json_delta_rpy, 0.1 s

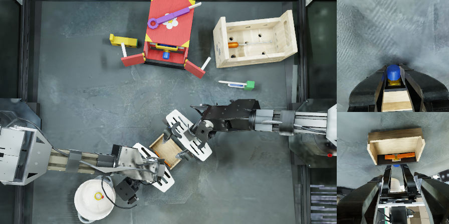R -42 -20 84, -36 40 -84, -76 -64 2, 43. L -92 33 18, -4 3 -100, 72 69 -1, 17. Camera 3 4 952, 7 -2 -100, 0 -100 2

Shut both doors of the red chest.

{"right": {"position": {"x": 2.1, "y": -1.7, "z": 0.9}, "rotation": {"roll": -0.5, "pitch": 1.3, "yaw": -2.8}, "grip": 0.73}, "left": {"grip": 0.00}}
